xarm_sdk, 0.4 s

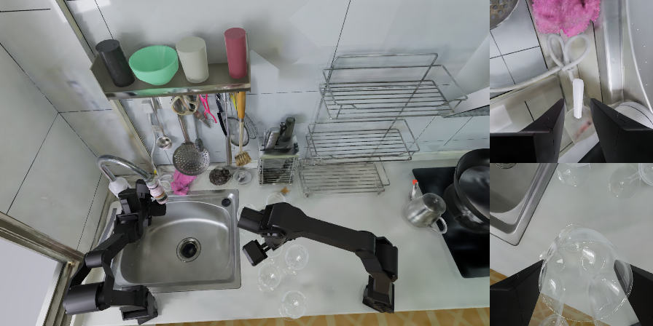R 147 -41 169, 8 3 -100, 51 -86 2, 66. L 396 415 90, 84 6 -54, -54 22 -81, 25. Camera -95 34 976, 57 0 -82, -4 -100 -2
right.set_servo_cartesian([147.2, -41.4, 168.8, 178.9, -4.7, 30.8])
right.set_gripper_position(650)
left.set_servo_cartesian([395.7, 415.2, 90.3, -123.7, 12.7, -94.2])
left.set_gripper_position(249)

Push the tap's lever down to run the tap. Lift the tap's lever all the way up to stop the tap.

right.set_servo_cartesian([143.1, -40.2, 159.7, 179.3, -4.6, 30.5])
right.set_gripper_position(591)
left.set_servo_cartesian([386.8, 414.6, 94.2, -123.9, 12.8, -94.3])
left.set_gripper_position(247)
